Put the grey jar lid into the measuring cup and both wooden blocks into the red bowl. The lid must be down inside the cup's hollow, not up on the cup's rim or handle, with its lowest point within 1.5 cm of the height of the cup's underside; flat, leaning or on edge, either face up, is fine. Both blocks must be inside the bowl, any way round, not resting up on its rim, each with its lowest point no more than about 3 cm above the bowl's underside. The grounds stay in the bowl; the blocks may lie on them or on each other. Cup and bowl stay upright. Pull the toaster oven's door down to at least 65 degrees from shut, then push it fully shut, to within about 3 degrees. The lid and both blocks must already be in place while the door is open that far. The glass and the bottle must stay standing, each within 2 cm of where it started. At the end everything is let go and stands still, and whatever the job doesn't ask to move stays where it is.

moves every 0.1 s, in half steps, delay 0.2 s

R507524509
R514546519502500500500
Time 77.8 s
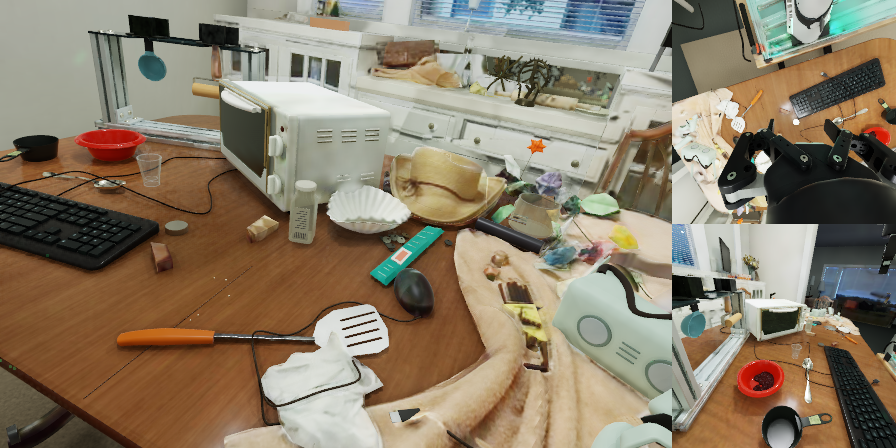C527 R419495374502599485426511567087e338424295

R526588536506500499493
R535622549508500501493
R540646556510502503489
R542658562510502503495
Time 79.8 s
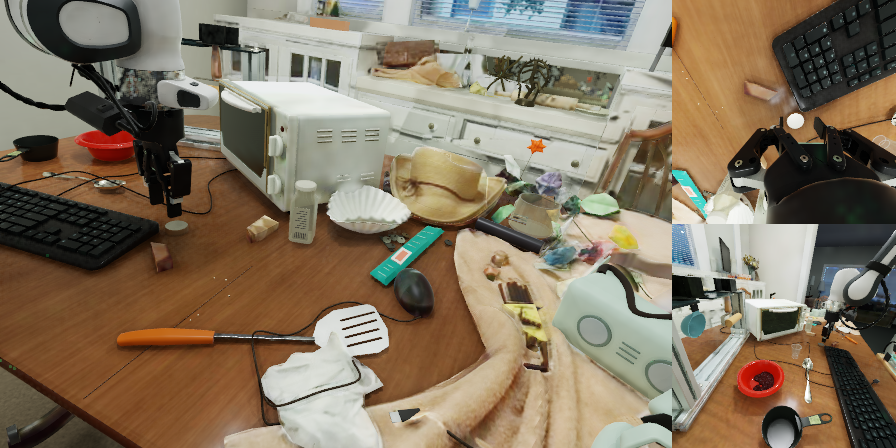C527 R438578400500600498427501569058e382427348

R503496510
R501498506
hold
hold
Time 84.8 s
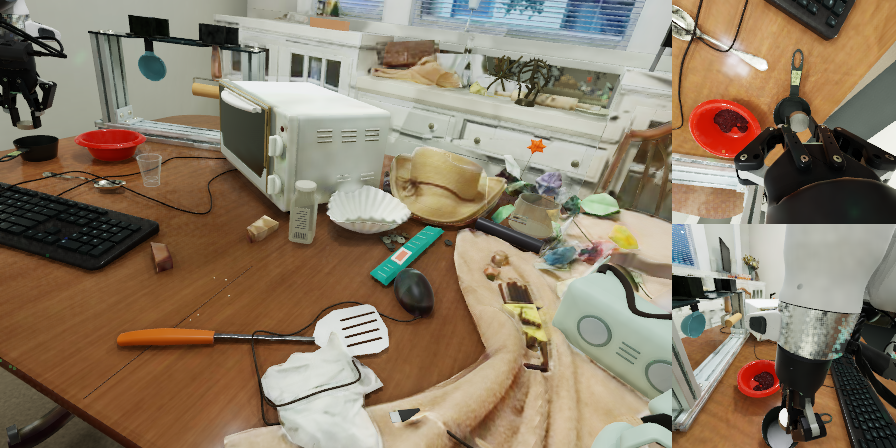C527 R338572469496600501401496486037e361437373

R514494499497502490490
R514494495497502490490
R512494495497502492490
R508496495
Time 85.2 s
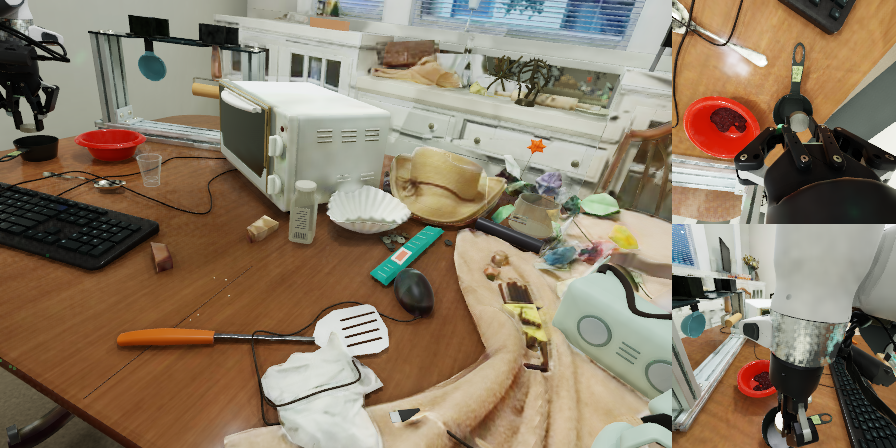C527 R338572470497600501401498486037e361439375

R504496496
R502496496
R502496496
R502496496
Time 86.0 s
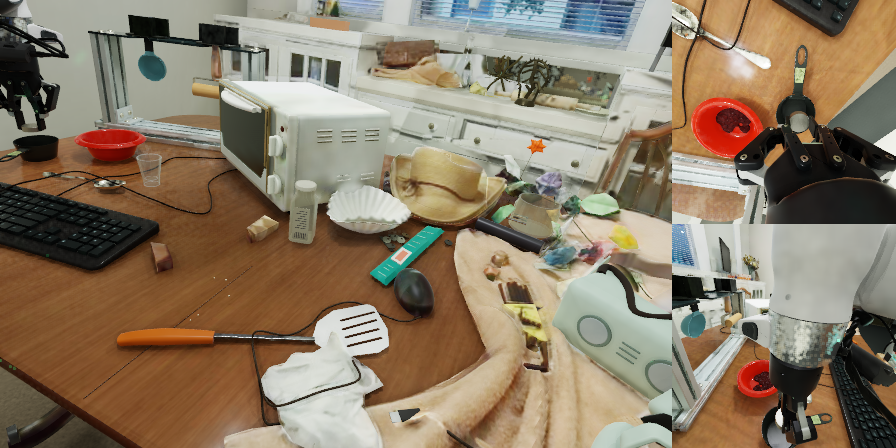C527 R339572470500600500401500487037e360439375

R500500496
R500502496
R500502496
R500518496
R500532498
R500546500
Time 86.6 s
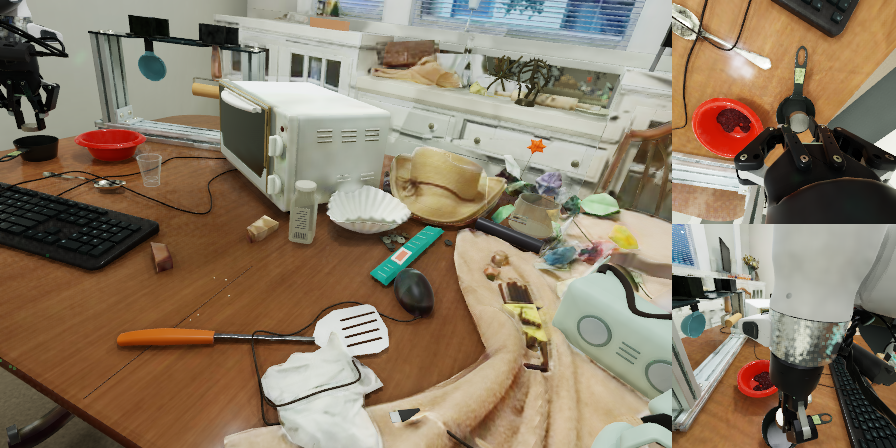C527 R339572470500600500401500487037e360439375

R499560506
R495558513
R494554517
R494542519
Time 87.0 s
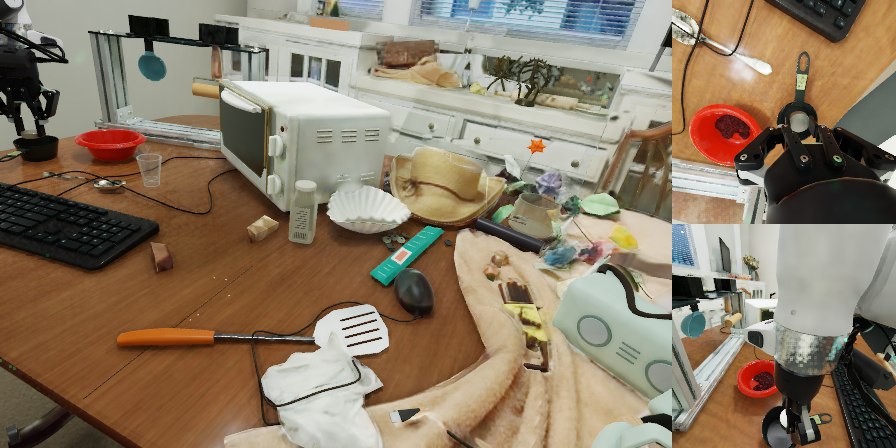C527 R340577467501600498401501487037e360440376

R494530521
R494522523504500502514
R494520523506500501507
R492516523506502503507
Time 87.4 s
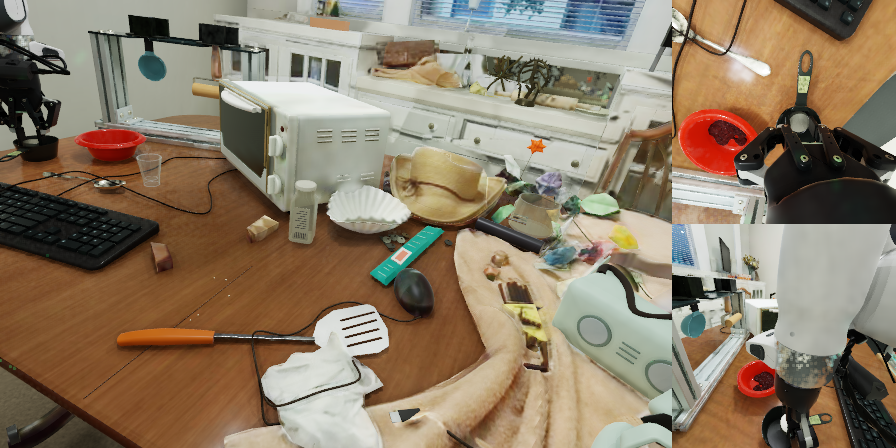C527 R340580467501600498401501487037e360441378

R492514523504502504500
R494504521
R494494521
R494458521
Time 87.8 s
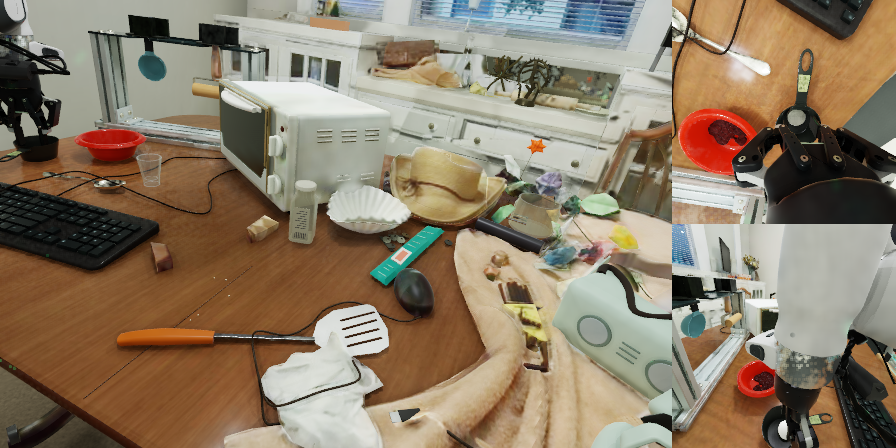C527 R340580467501600498401501487043e360441378

R494422519
R527406485502496504500
R557402450500490504500
R596432410500486504500
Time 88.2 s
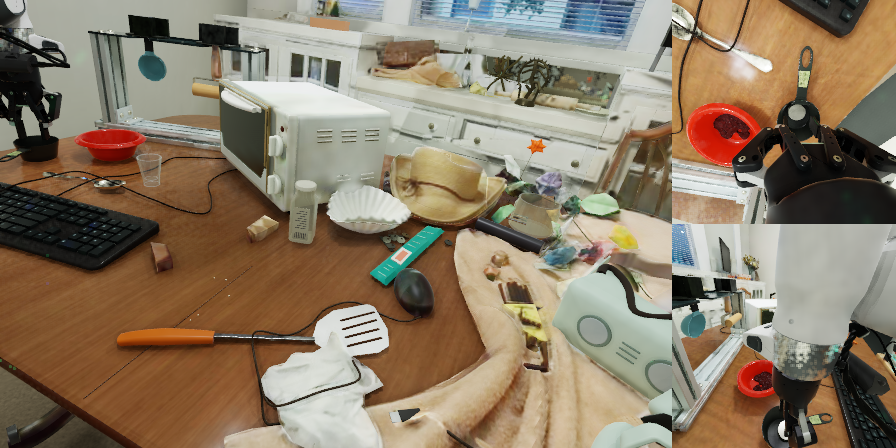C527 R341573469502600500401502487043e361438374

R621464380498484504500
R631486364499482506500
R629496365503482506500
R626498369507482505500
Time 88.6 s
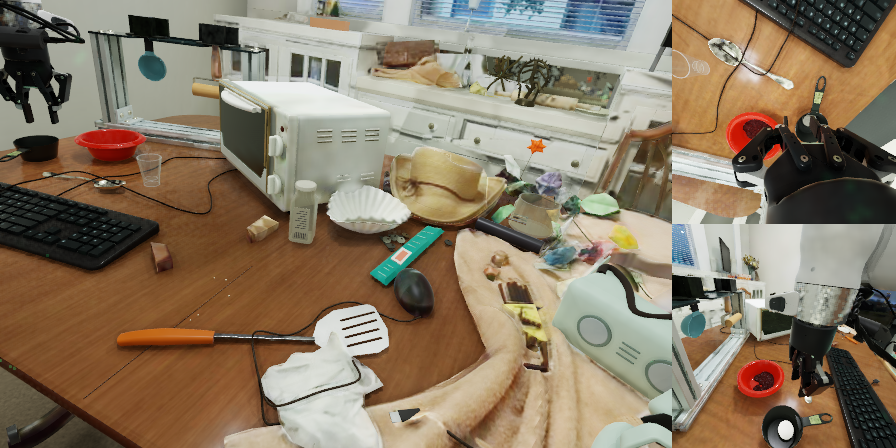C527 R358565455502600497402502481043e363430362

R624496373507482505500
R625494377509482505500
R629490381508482503500
R633490382510482501500
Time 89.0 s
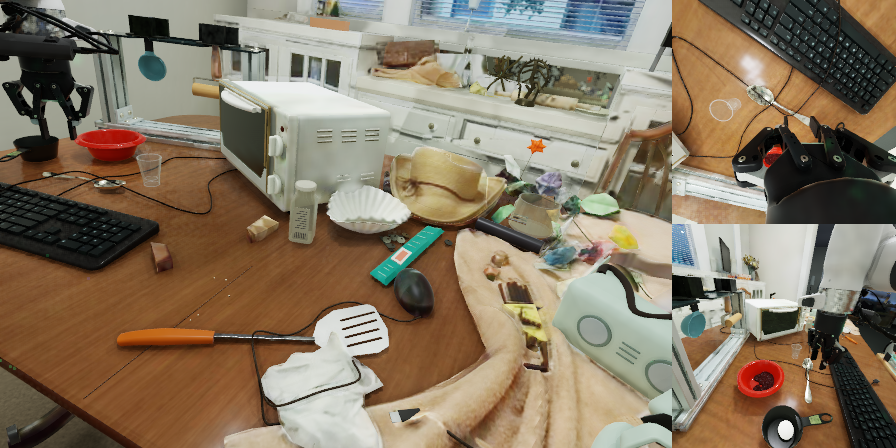C527 R379566435500600496404499473043e366424350

R633490384510482501500
R633492386510482501500
R636492388508482501500
R636494390508482499505
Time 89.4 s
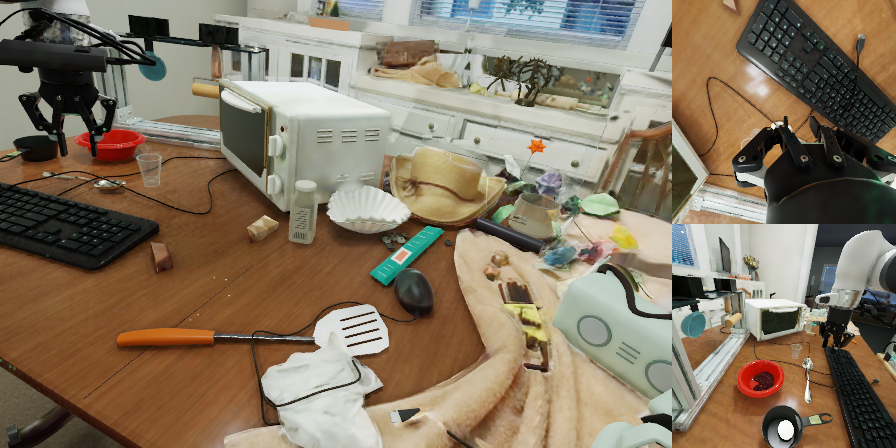C527 R399566415499600496406498466043e366420340

R638494392510482499505
R640496394510482499500
R642500394510482497500
R637520400508482497500
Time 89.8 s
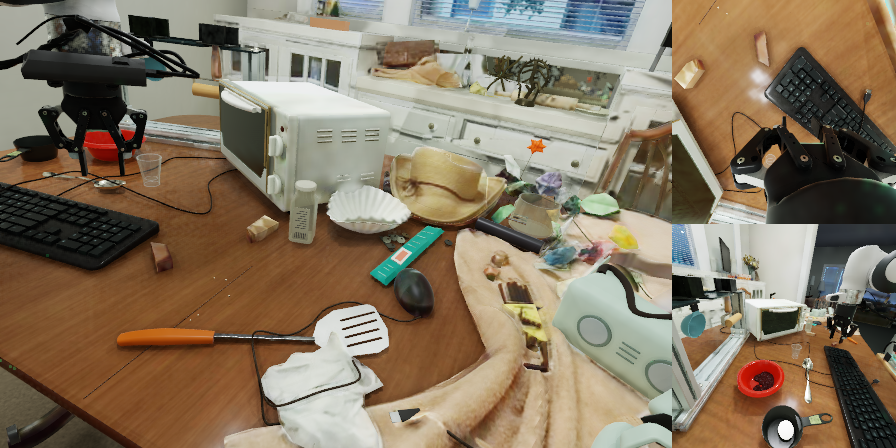C527 R420565396498600496409497459049e368419333

R633540404508482497500
R602564436506484497500
R575584464504490498500
R548572493504492498500
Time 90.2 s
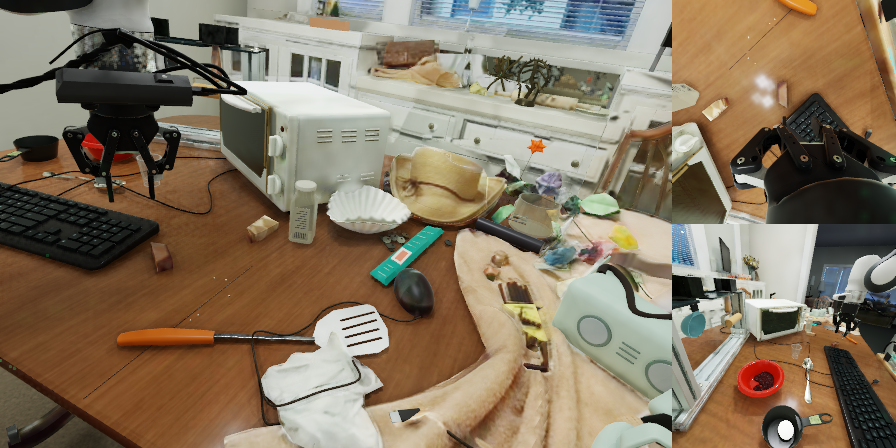C527 R437568379498600499412498453049e373420332

R535550511502494498500
R532528517504496496500
R532514519504498496500
R530508519506498495500
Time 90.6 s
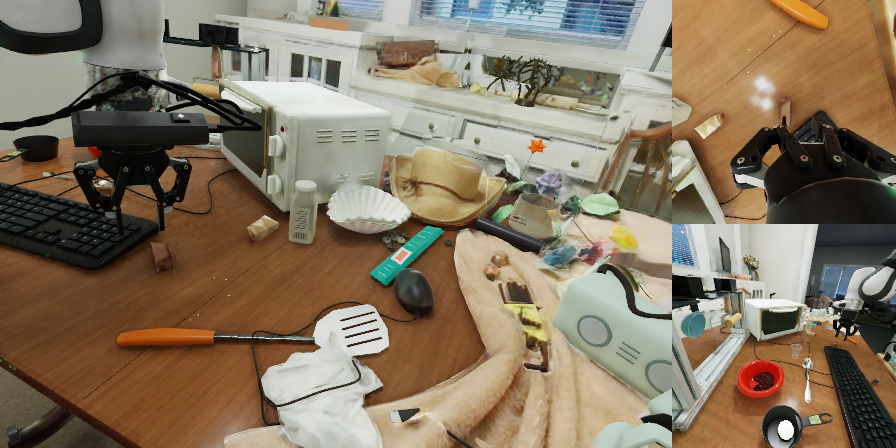C527 R439576376498600498413497451049e379422336

R528508517506498495500
R521508514
R513508509
R506506503
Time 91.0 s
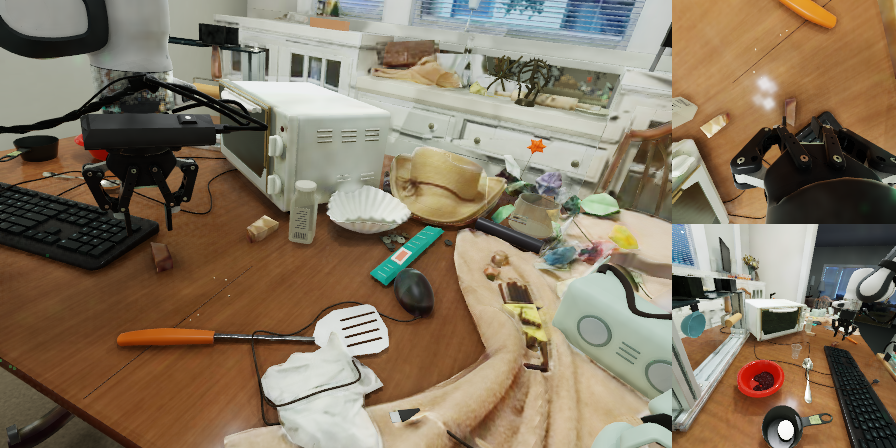C527 R442576378500600500413500451049e380423337

R504504500
hold
hold
R498496500
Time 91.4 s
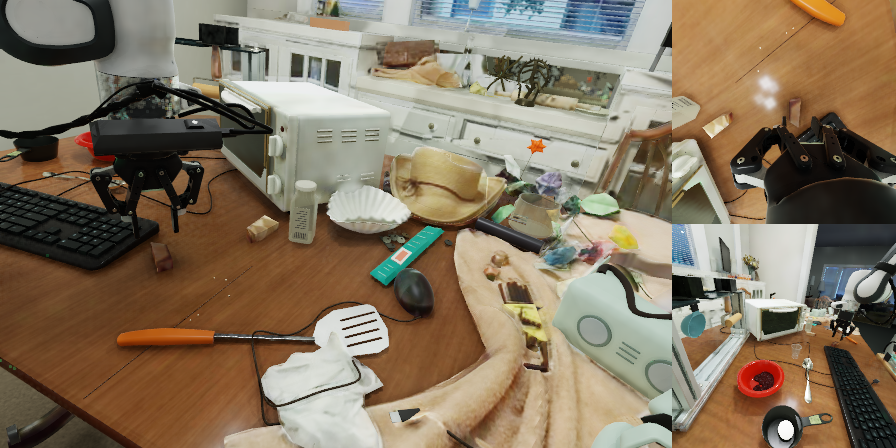C527 R443577378500600500413500451049e382423339

R498496500
R498496500
R498496500
R498496500
R498496500
R498496500
R502516502
R506536503500502500500
R506552501
R506568499
R506562497
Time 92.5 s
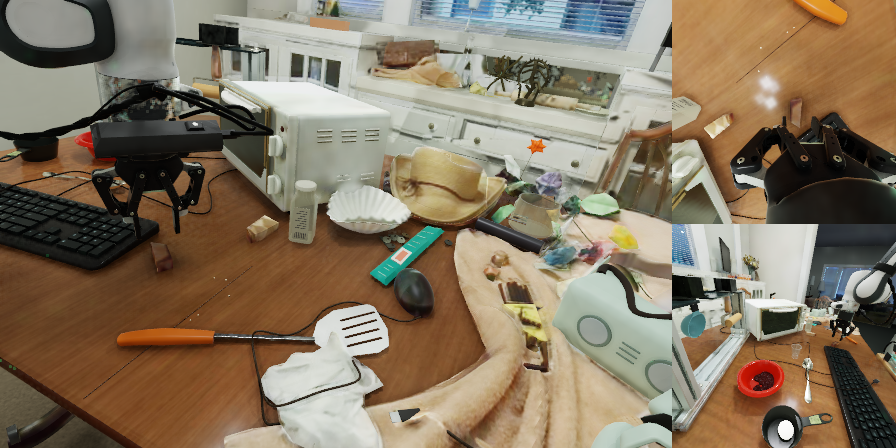C527 R443579379500600501413501451049e383424340

R506550499
R508534501
R508520503
R506514501
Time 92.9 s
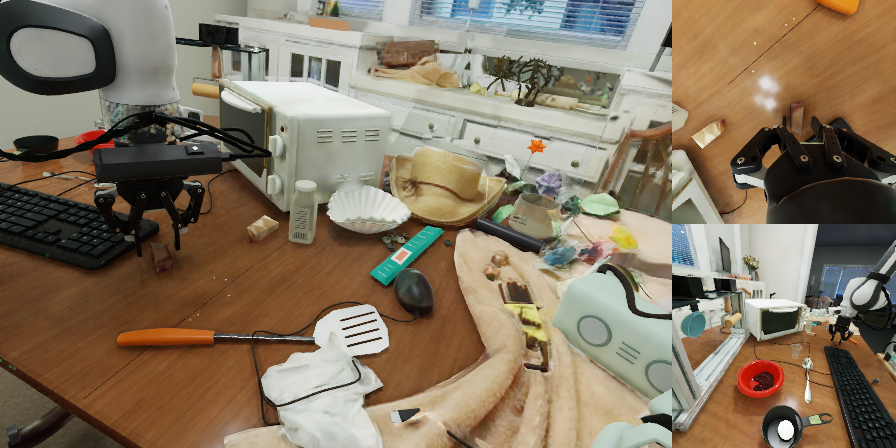C527 R443585378500600500412500452049e388427344

R506512501
R504512500
R504512500
R504512500498500500492
R502510500498500500492
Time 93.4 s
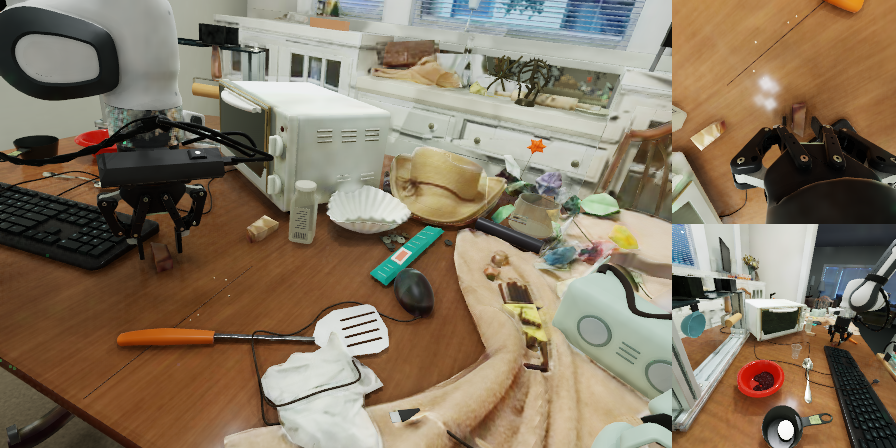C527 R444586379500600500413500451049e389428345

R502508500498500500460
R502504500500500500460
R500500500500500500462
R500498500500500500471
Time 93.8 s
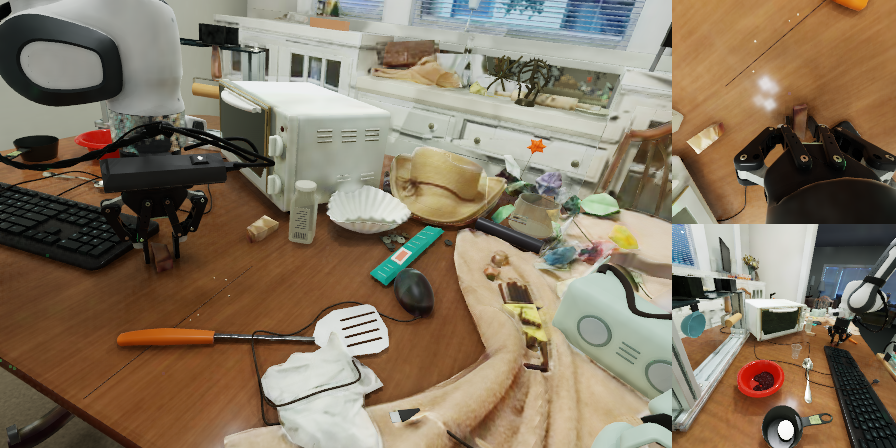C527 R444588379500600500413500451028e390429346

R498462500500500500479
R498428500500502500479
R484382518500510500479
R467346531498522502490
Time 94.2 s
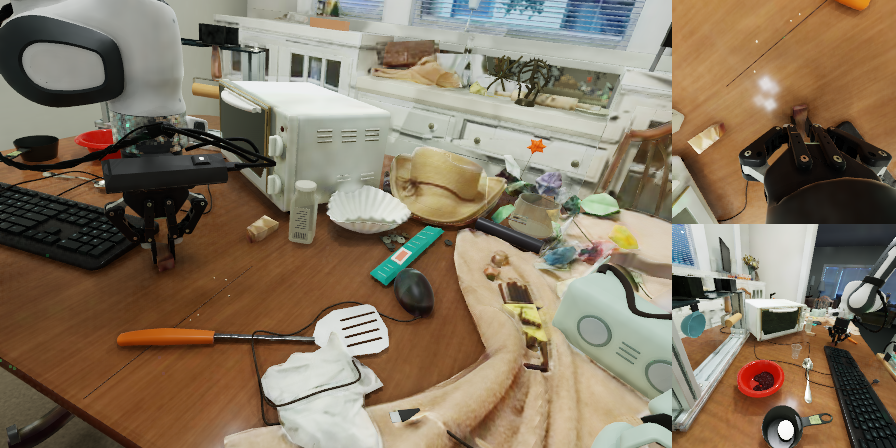C527 R445586379500600500413500451021e388427344

R434358569498528502490
R407388598498532502490
R387432616498532502490
R378468625496530502490
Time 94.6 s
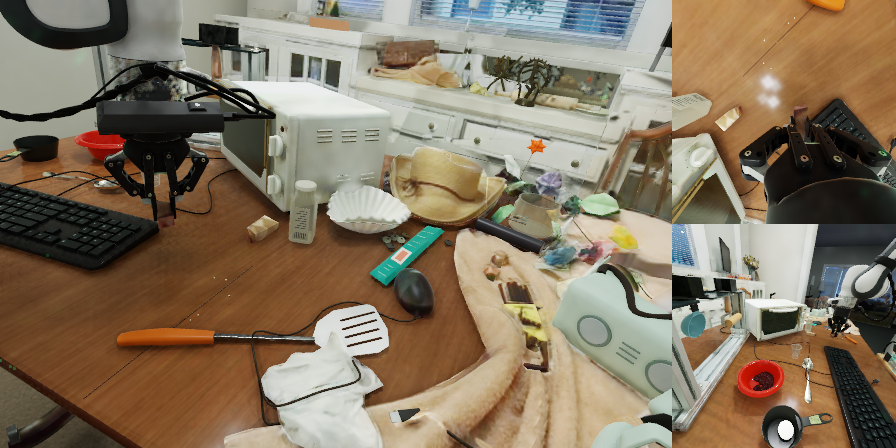C527 R441568389501600502408501461021e378422338

R380488624494530503490
R388492626494530503490
R396496629494530503490
R402498630492530503490
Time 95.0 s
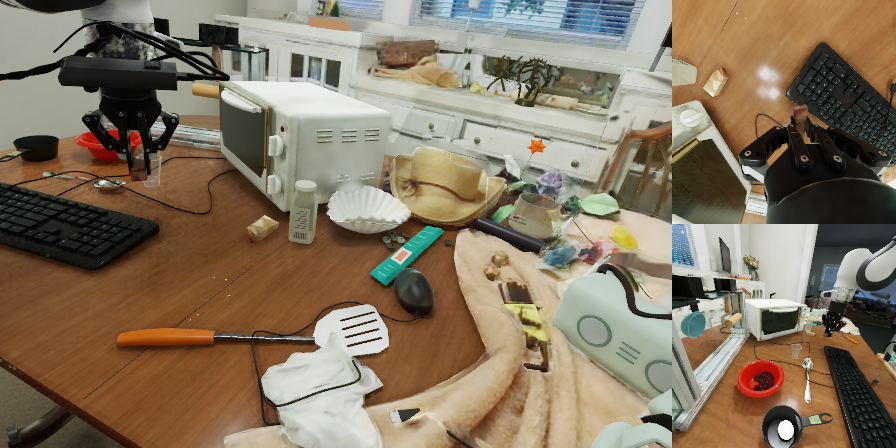C527 R422564411500600503403501474021e372421339

R405502634492530501490
R405504636492530501490
R405504638492530501490
R405504638490530501490
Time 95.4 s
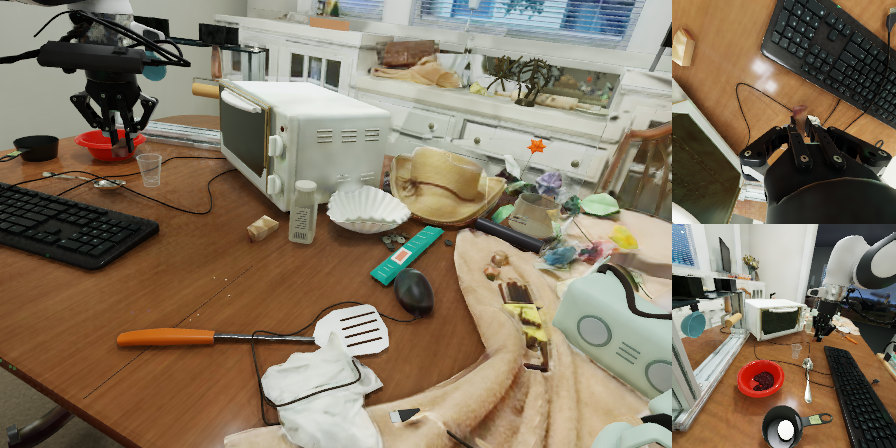C527 R406563432500600504401501487021e371423347

R407504640490530501490
R409506642492530501490
R409508642492528499490
R409508642492528499490
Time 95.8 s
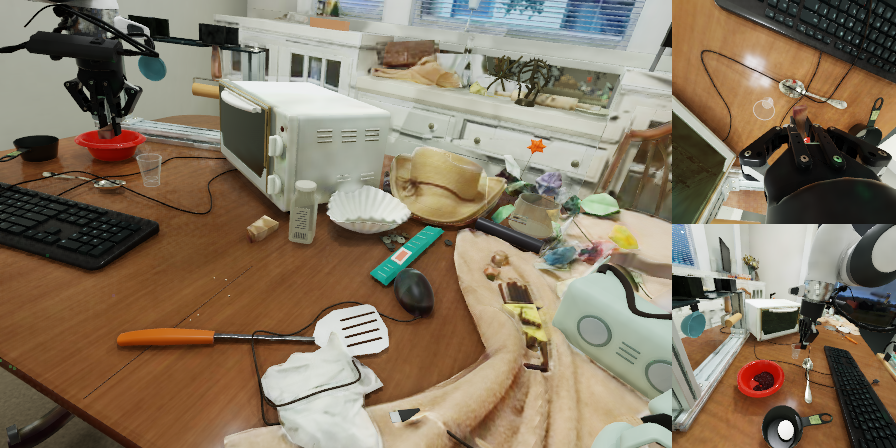C527 R390563454499600504400499501021e370428358

R413516639490528497490
R415522639490528497490
R439538611492524497490
R460552584492520497490
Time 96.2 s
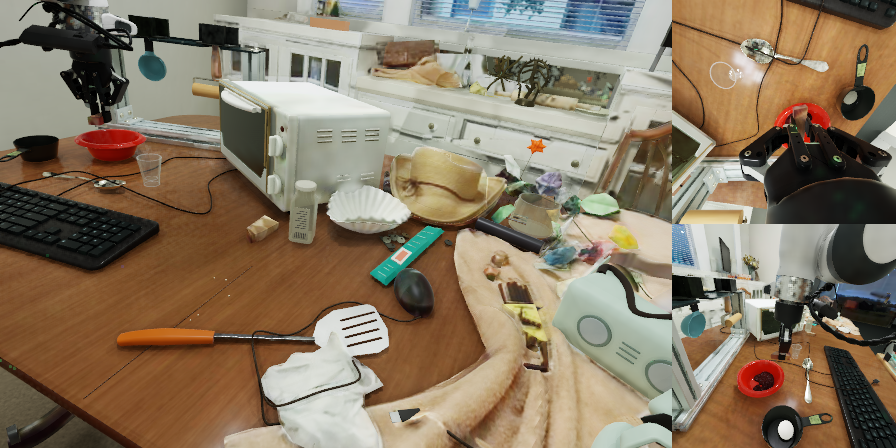C527 R375563474498600503401497513021e369436370

R489544547491514495490
R506528522491510493490
R513508507493506493490
R514496499493504493490
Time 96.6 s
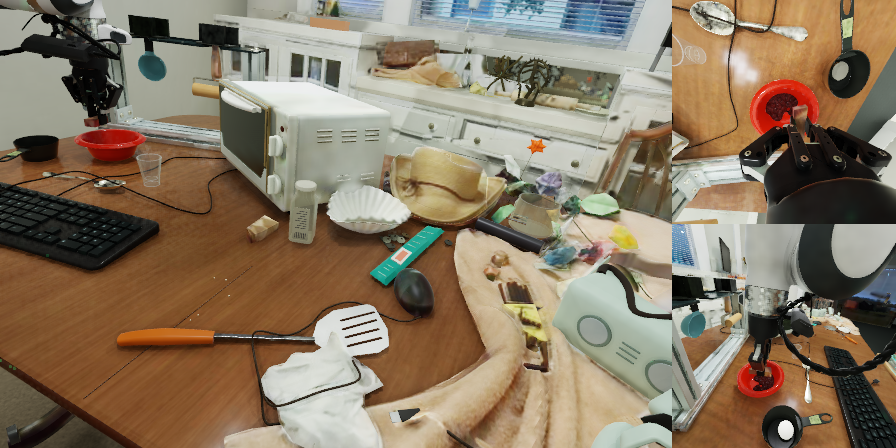C527 R368570485497600503402496520021e367444380

R511492493493504493490
R511492491493504493490
R507494491493502495490
R503496494
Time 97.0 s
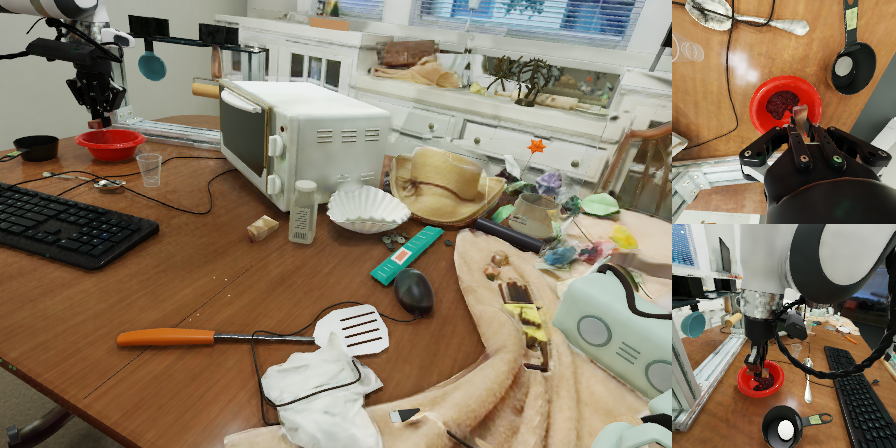C527 R369570486498600502402498521021e367446381

R501498494
hold
hold
hold
